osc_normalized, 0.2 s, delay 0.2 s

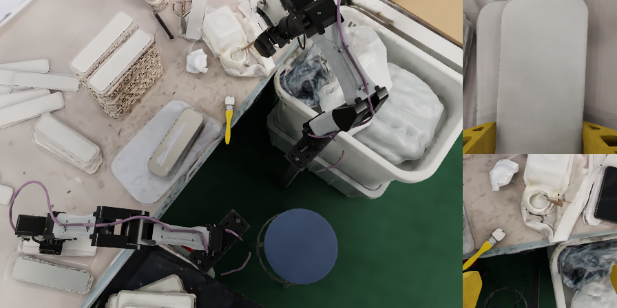R 273 -277 320, 48 -1 -88, 0 -100 2, 94. L 387 592 18, 22 39 -89, 67 -73 -15, 57. Camera -66 243 1260, 19 -19 -96, -72 -70 0

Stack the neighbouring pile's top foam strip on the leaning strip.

[0.000, 0.000, 0.000, 0.000, 0.000, 0.000, -1.00, -0.004, 0.002, 0.172, 0.048, -0.053, -0.014, -0.11]
